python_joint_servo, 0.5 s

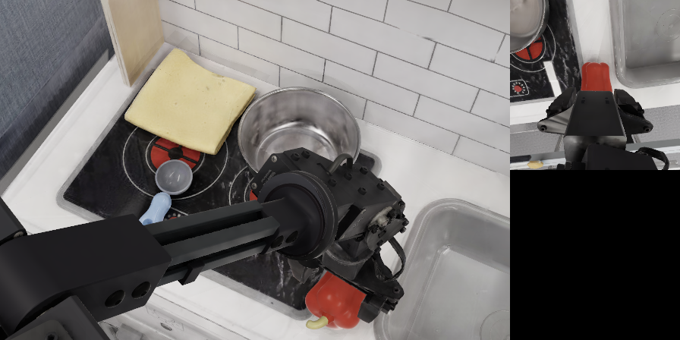R joints -21 6 33 4 49 -18, 257 -95 61, 3 -1 -100, -11 -99 1, 55. Camera 28 -139 616, 46 24 -86, 47 -88 0
arm.servo_j([-0.370, 0.112, 0.583, 0.070, 0.849, -0.307])
arm.gripper.move(0.055)

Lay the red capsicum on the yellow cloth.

arm.servo_j([-0.374, 0.186, 0.596, 0.079, 0.795, -0.320])
arm.gripper.move(0.056)
